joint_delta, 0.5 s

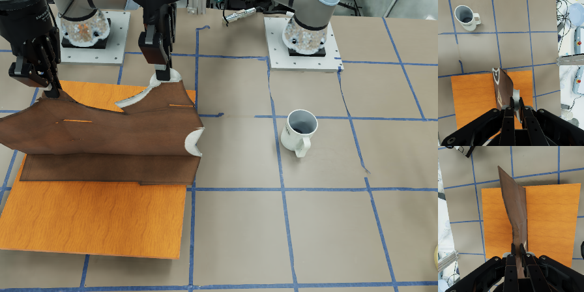R joints 89 -95 97 -104 -90 92, 507 -245 350, 18 -1 -98, -98 6 -18, 11. L joints -122 -106 -66 -85 99 -114, 517 -49 415, 25 2 -97, 96 -12 25, 11. Camera 869 5 799, -49 7 -87, 2 100 7

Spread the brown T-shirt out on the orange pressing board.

R508508491504501508489 L508503494503497508489
